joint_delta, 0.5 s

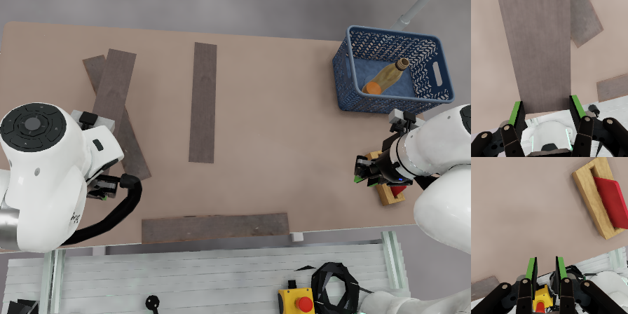R joints 34 -32 -10 -152 -9 121 51, 339 -275 125, 2 -4 -100, -33 -94 3, 29. L joints -7 -39 -3 -161 -1 121 4, 317 355 104, 0 0 -100, -16 -99 0, 64. Camera 146 208 857, 31 -21 -93, -5 -98 20

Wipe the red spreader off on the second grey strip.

R474477335504415490106501 L500500500500500500500460
